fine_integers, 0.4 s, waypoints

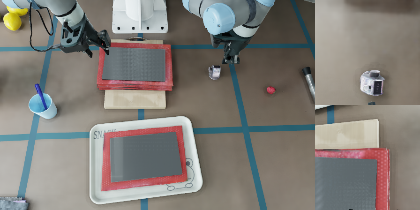R 322 -154 115, 2 27 -96, -5 -96 -27, 66. L 358 325 102, 0 0 -100, -100 0 0, 1. Camera 850 2 799, -41 7 -91, 6 100 5
32153,-15437,11483,-28702,807,-120,6552,35848,32468,10173,22218,-22166,-32,68

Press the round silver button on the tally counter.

32135,-15424,11465,-28708,816,-119,6502,36733,31094,8861,22175,-22210,13,23
